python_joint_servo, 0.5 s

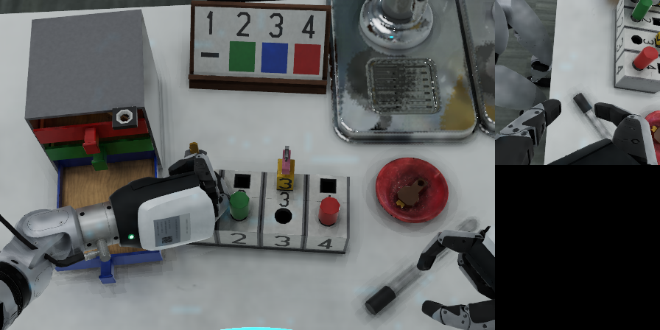R joints 48 -76 -9 -8 0 -33 -9, 218 -186 130, 2 69 -72, 99 6 9, 35, tips 11 107 170, 8 163 177, -1 112 105, -22 117 102, -41 128 102. L joints -45 54 -84 31 93 26 55, 380 90 79, 77 -10 -63, -11 -99 3, 31, tips 14 110 163, 20 163 176, 17 111 102, 38 117 97, 57 126 94. Camera -18 -4 843, 48 3 -88, 2 -100 -3
right.servo_j([0.841, -1.321, -0.152, -0.139, 0.006, -0.582, -0.153])
right.gripper.move(0.035)
right.move_thumb(0.011, 0.107, 0.170)
right.move_index(0.008, 0.163, 0.177)
right.move_middle(-0.001, 0.112, 0.105)
right.move_ring(-0.022, 0.117, 0.102)
right.move_little(-0.041, 0.128, 0.102)
left.servo_j([-0.779, 0.944, -1.461, 0.549, 1.616, 0.453, 0.958])
left.gripper.move(0.031)
left.move_thumb(0.014, 0.110, 0.163)
left.move_index(0.020, 0.163, 0.176)
left.move_middle(0.017, 0.111, 0.102)
left.move_ring(0.038, 0.117, 0.097)
left.move_little(0.057, 0.126, 0.094)

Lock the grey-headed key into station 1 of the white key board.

right.gripper.move(0.037)
right.move_thumb(0.011, 0.108, 0.170)
right.move_index(0.008, 0.162, 0.177)
left.servo_j([-0.784, 0.942, -1.450, 0.559, 1.613, 0.477, 0.972])
left.gripper.move(0.039)
left.move_index(0.020, 0.162, 0.176)
left.move_little(0.057, 0.126, 0.093)
